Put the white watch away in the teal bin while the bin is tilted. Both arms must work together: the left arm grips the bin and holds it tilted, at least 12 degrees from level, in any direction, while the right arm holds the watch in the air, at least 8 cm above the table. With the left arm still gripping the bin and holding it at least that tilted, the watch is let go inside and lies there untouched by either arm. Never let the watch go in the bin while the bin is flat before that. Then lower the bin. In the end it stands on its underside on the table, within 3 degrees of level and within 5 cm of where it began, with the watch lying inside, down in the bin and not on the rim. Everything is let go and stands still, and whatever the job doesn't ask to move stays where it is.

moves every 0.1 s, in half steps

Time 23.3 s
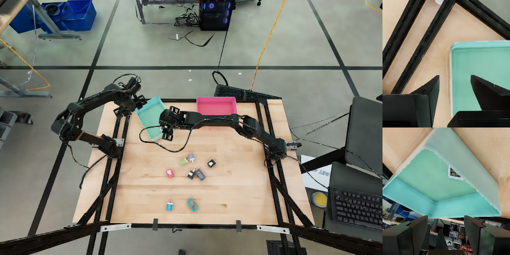C565 R457701347440572536477528407043 L413708369496599515584495555040

hold
hold
hold
hold
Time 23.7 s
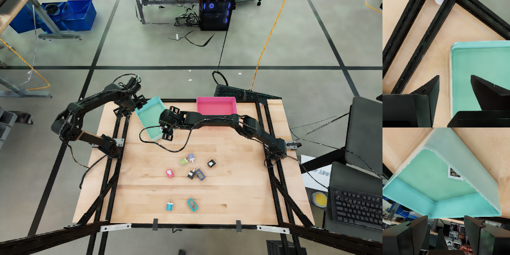C565 R457701347440572536477528407043 L413708369496599515584495555040

done
